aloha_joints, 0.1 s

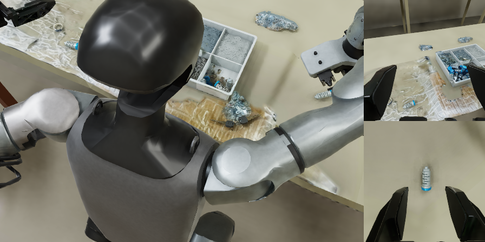R joints -113 -62 120 49 35 -48 80, 319 -233 48, -6 6 -100, 79 61 -1, 41. L joints 66 51 116 -23 -98 50 -48, 152 286 230, 90 -33 -27, -34 -94 3, 82. Camera -162 -136 680, 40 19 -90, 42 -91 -1
[1.145, 0.895, 2.020, -0.398, -1.717, 0.874, -0.832, 1.00, -1.975, -1.087, 2.097, 0.855, 0.615, -0.844, 1.403, 0.51]

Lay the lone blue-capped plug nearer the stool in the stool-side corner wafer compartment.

[1.145, 0.895, 2.020, -0.398, -1.717, 0.874, -0.832, 1.00, -1.948, -1.083, 2.098, 0.893, 0.626, -0.864, 1.410, 0.49]
